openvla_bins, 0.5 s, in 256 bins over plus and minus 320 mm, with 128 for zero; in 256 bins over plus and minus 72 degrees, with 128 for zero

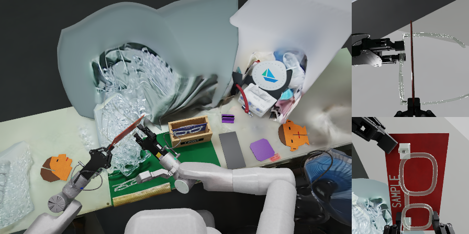R -140 57 939, -72 -69 12, 45 -59 -67, 46. L -233 110 885, 67 -74 3, -74 -67 6, 3. Camera 1133, -1 -44 -90

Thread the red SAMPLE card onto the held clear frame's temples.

128 128 128 128 128 128 1 130 130 127 128 128 128 0
